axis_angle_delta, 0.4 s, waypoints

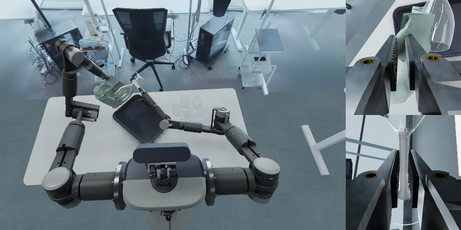R 642 186 387, 73 60 31, -43 5 90, 8. L 599 328 493, 31 -17 -94, -73 -68 -12, 8. Camera -106 -24 1313, 48 -2 -88, -4 -100 0

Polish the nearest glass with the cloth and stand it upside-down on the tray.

right position: 0.1 -0.2 0.1; rotation: 0.88 0.37 -0.30 0.6; gripper: 0.0
left position: 0.3 0.6 0.5; rotation: 0.62 -0.63 0.47 1.2; gripper: 0.0
